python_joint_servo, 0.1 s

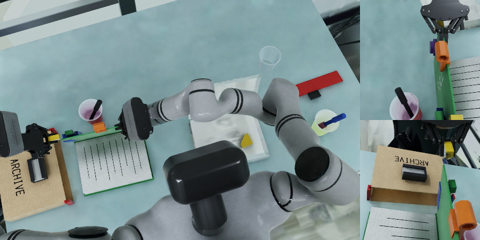R joints 59 110 -112 -102 -132 -77 165, 331 124 192, 27 62 -74, 95 -8 29, 3. L joints -25 -70 67 67 89 108 -81, 344 303 221, 18 -59 -79, -96 8 -28, 13. Camera -68 83 1194, 34 -12 -93, -32 -95 0
right.servo_j([1.035, 1.926, -1.959, -1.788, -2.307, -1.342, 2.879])
right.gripper.move(0.003)
left.servo_j([-0.437, -1.230, 1.175, 1.169, 1.558, 1.889, -1.420])
left.gripper.move(0.013)

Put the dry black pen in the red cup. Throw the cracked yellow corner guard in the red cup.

right.gripper.move(0.000)
left.servo_j([-0.587, -1.214, 1.226, 0.984, 1.601, 1.863, -1.387])
left.gripper.move(0.000)
